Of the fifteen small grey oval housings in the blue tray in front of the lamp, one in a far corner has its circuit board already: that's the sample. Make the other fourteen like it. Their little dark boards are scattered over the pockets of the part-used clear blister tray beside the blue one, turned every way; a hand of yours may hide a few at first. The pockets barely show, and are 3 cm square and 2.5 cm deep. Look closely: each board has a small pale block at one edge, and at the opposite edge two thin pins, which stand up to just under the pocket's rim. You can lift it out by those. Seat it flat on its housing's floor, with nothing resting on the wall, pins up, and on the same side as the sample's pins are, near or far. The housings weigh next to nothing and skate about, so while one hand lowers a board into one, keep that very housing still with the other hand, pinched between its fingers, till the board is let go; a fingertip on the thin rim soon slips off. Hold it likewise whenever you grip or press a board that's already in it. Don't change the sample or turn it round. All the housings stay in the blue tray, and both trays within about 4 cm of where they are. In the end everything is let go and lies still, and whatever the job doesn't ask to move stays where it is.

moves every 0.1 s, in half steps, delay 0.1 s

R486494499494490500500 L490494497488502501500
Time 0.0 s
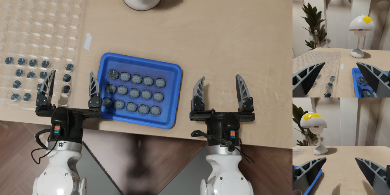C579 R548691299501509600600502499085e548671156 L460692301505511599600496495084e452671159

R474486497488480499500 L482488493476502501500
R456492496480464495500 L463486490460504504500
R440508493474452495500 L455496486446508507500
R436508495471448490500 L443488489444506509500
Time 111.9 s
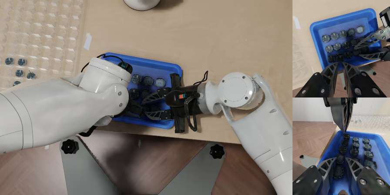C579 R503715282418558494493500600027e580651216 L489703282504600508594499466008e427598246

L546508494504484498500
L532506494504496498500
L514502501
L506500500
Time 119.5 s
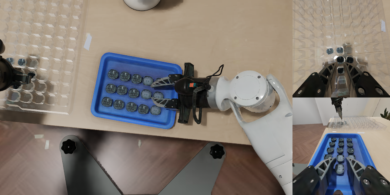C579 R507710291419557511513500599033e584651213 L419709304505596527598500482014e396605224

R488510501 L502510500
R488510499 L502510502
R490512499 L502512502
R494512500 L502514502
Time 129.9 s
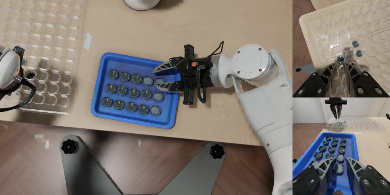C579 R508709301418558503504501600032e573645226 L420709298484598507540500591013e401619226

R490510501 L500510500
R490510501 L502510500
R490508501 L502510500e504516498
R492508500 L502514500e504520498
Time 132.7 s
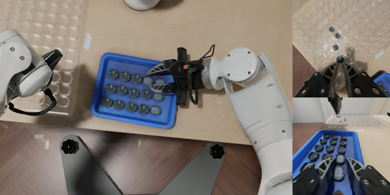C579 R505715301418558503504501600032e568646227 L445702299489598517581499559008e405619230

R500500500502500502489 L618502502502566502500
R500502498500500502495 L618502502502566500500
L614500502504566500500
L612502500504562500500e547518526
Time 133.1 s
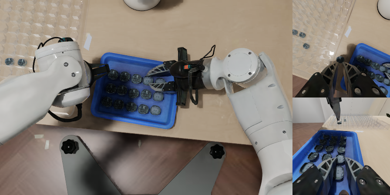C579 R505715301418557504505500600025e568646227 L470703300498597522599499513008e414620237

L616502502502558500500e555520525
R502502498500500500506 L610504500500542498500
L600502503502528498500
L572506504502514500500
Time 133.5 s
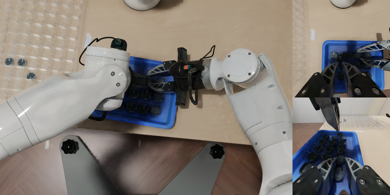C579 R505715301418557504505500600025e568646227 L493703300507597523598498480008e425623242

L552510501
L524508503
L506504500
L494502502
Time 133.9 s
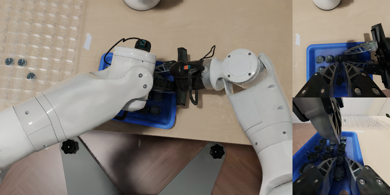C579 R505715301418557504505500600025e568646227 L500704300507597523597498478008e432624244

L496500500
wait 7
L504502500
L510506497
L516508497
L514508497
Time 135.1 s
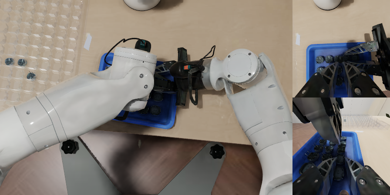C579 R505715301418557504505500600025e568646227 L501705300507597523598498478008e432624244

L512508497
L512510497
L514510495
L514510495
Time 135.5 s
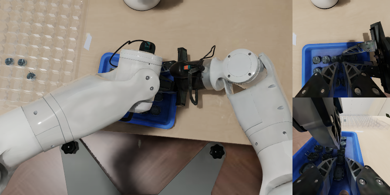C579 R505715301418557504505500600025e568646227 L503706300507597523598498478008e434625244

L510512497
L508514498
L506514498
L506514498
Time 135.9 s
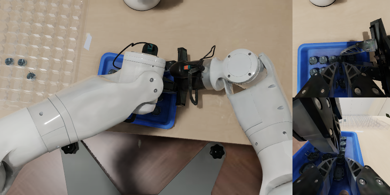C579 R505715301418557504505500600025e568646227 L504709299507597523598498478008e436626244

L504514498
L504512498
L504510500
L504506500
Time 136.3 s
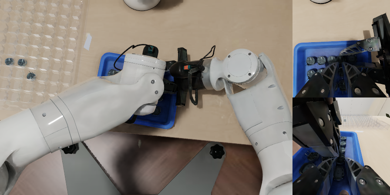C579 R505715301418557504505500600025e568646227 L504711299507597523598498478008e436627244

L504502500
L508502498
L512502497
L508504498
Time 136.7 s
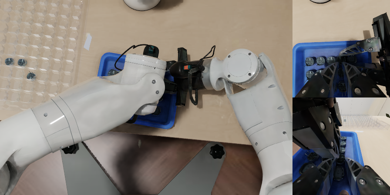C579 R505715301418557504505500600025e568646227 L505711299507597523598498478008e437627244

L502504500
L502504500
L502504500
L502504498
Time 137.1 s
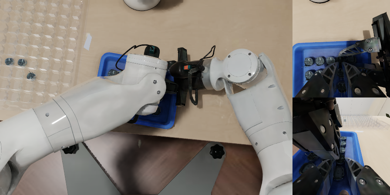C579 R505715301418557504505500600025e568646227 L505711299507597523598498478008e437628244

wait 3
L500500500
hold
L500498500
hold
L500498500500500500507
L500498500500500500507
L500498500500500500505
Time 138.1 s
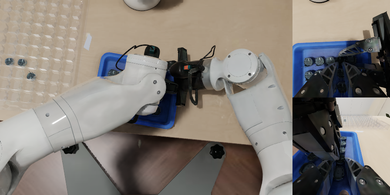C579 R505715301418557504505500600025e568646227 L505711299507597523598498478013e437628244

hold
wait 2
L498488502
L500480502
L494474504
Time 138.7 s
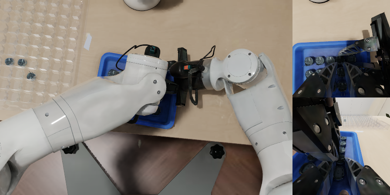C579 R505715301418557504505500600025e568646227 L505709299507597523598498478014e436627244

L486472505
R500502500500500500514 L468478508
R500500500500500500507 L454484508
R500486504 L425494512
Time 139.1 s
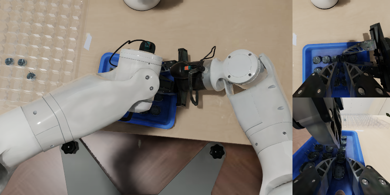C579 R506716300418557504505500600035e569646227 L499705300507597523598499478014e431624243

R503472510 L405498517
R510462507 L385500520
R514454505 L381500518502500502500e426496464
R514470493 L375502519e430494460
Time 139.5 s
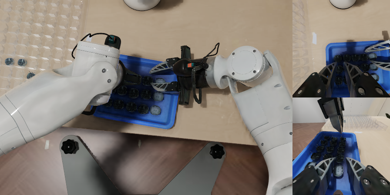C579 R508710301418558504505500600033e573646225 L477705304506597524597499477014e418622238

R507484482500500500500 L379504514
R508494466500502498500 L377502517
R512494457502504498500 L375502519
R517498447500504498500 L373502519
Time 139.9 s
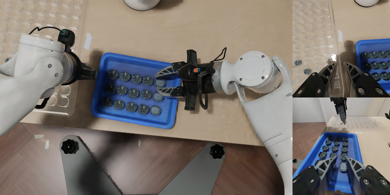C579 R511708295420559506507500600033e582647218 L453705307507597524597499476014e406620231

R517496443500504500500 L373502519502496502500
R515496445500504500500 L379502518
R513498449500504498500 L387504516e479474485
R510498461 L411508513e490476495
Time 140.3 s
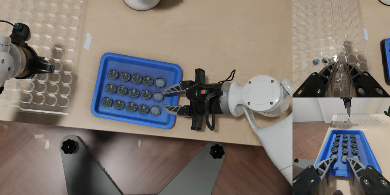C579 R516709284421561508511500599033e591648208 L429706311507597525597499477014e400617226

R506498472 L428508510
R501496488 L464506504
R498496500 L484502503
R498494504
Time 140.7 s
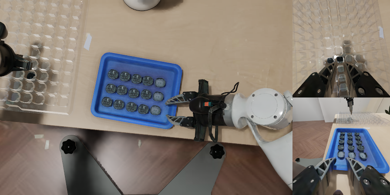C579 R517709280421561508510501599033e595648204 L421707312506597525598500478014e399615226

R498494504
R498494504
R498494504
R498496504
R498498502
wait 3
R494502500 L500504500
R488504501 L500508500
R486506501500502500500 L500512498
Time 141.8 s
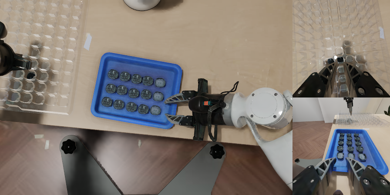C579 R515708280421560509511500599033e594649204 L420707312506597525598500478014e399615226

R488508501 L500512498
R488508499 L500510498500502500500e502486506
R490510499 L500510498e502484508
R490512499 L496508498
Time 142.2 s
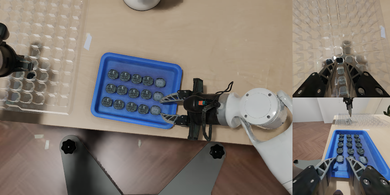C579 R512710281421560509512500599033e593650205 L420710312506597525597500477014e400614227

R490514499500502498500 L500508498
R490512499 L500508498
R494514496 L500514498
R496514498 L500516498
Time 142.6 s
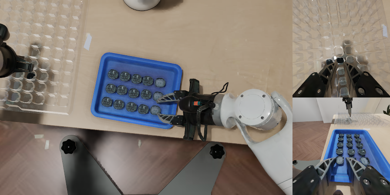C579 R511711281421560510513500599033e592650205 L420711312506596526597500477014e400614227

R498510498 L500512498e504492508
R500506496 L500506498e504490506
R502504498
R500504498
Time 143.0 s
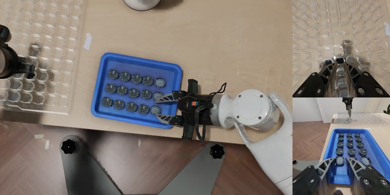C579 R510712281421560510513500599033e591651205 L421713312506597525597500477014e401613228

R502504498
R502504498
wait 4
R500506498 L500500500500500500492
R500510498 L500500500500500500492
R498512500
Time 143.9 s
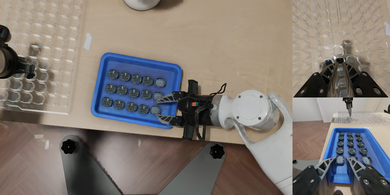C579 R511713281421561510512500599033e591651205 L421713312506597525597500477008e401613228

R498512500
R498506500 L500484500
L500470500e494474498
L498454500e490466495
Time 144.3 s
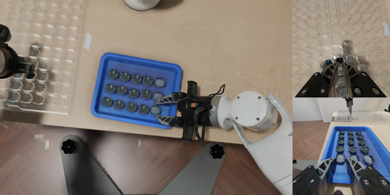C579 R510715281421561510512500599033e590651205 L421710312507597525597499477008e401611228

L494446500
L514460493
L535478488
L567492474
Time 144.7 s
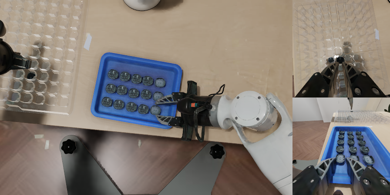C579 R510715281421561510512500599033e590651205 L424702311506597525597500477008e399607227

L584498467
L602502461
L610502458500504498500
L616502458500506496500
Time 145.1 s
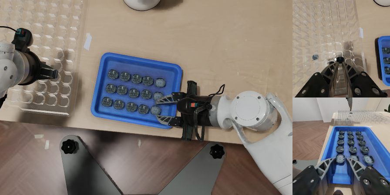C579 R510715281421561510513500599033e590651205 L443702304506596526598500478008e400608228

L612502458
R500500500500500500489 L612502456
R500500500500500500489 L612500458
R500500500500500500494 L612502458502504498500
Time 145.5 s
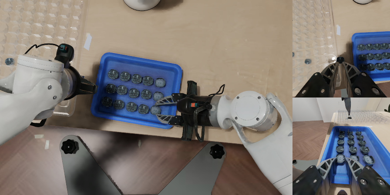C579 R510715281421561510513500599025e590651205 L465702296507596526597499477008e406609233

L610502458
L610502454
L612502456
R500500500500500500507 L606502460500504498500e558534527
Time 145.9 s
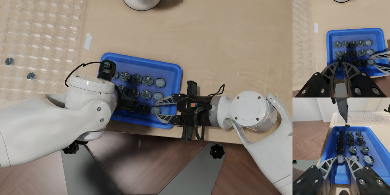C579 R510715281421561510513500599025e590651205 L487703287507596527597499477008e416612240

L598504463e557538523
L577508470
L555510479
L526506491
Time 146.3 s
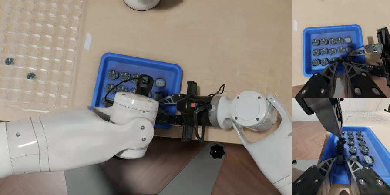C579 R510715281421561510513500599025e590651205 L503704281508596527597499475008e425617244

L508502498
hold
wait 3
L504504498
L510506495
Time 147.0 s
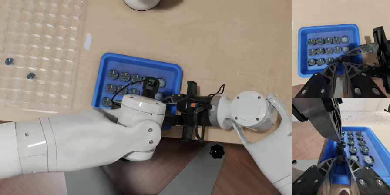C579 R510715281421561510513500599025e590651205 L504704281508596526597498475008e428618244

L514508495
L512508495
L508506496
L508508496
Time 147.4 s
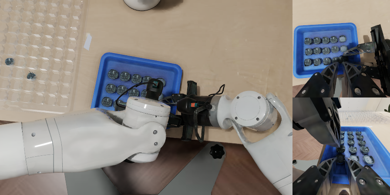C579 R510715281421561510513500599025e590651205 L507705280509596526597498475008e429619245

L510510497
L510510495
L510510495
L508512498
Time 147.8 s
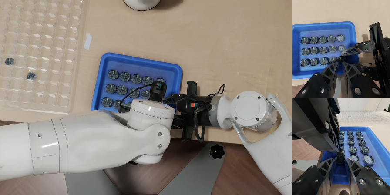C579 R510715281421561510513500599025e590651205 L509707279509596526597498475008e431620245

L504514498
L504514498
L502514498
L502514500
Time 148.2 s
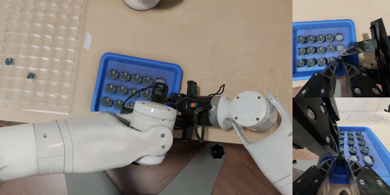C579 R510715281421561510513500599025e590651205 L509709279509596526597498475008e432621245

L500512500
L502508500
L502504500
L502502500
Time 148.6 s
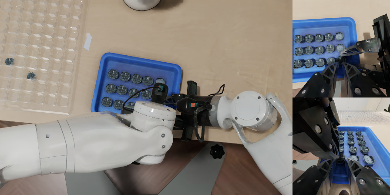C579 R510715281421561510513500599025e590651205 L509711279508596526597498475008e433622245

L506502498
L508502498
L506504498
L502504500
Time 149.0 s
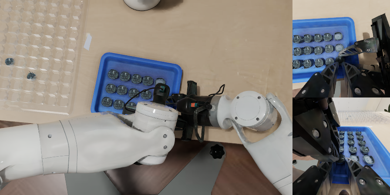C579 R510715281421561510513500599025e590651205 L510711279508596527597498475008e434622245

L500504498
hold
hold
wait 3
L500502500500502500506
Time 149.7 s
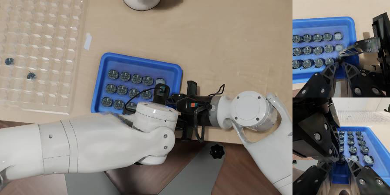C579 R510715281421561510513500599025e590651205 L510712279508596527597498475008e434622245

L500502500500502500506
hold
hold
hold
